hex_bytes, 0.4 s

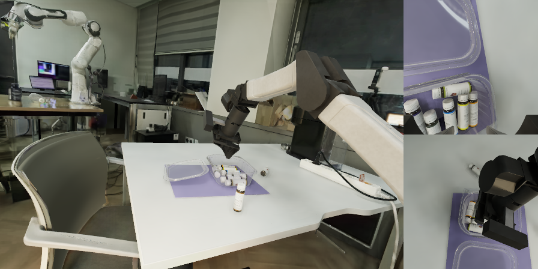R 129 208 736, -25 88 41, -7 -44 90, 46. Camera 307, 2 20 98, 99 -12 0

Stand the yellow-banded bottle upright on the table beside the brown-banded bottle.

7FA7E781B8037FA7FB5F3
